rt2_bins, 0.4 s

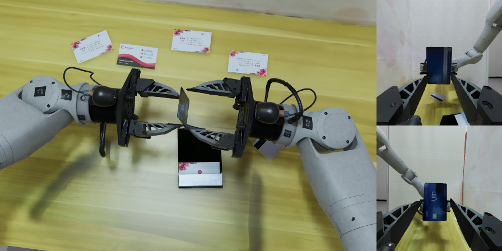R 366 -7 198, 0 98 18, 100 -1 2, 69. L 365 14 178, 0 -98 18, -100 0 0, 53. Camera 154 -29 967, 23 3 -97, 12 -99 0

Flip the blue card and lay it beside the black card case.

0 128 132 128 128 128 128 104 128 128 128 128 128 128 102
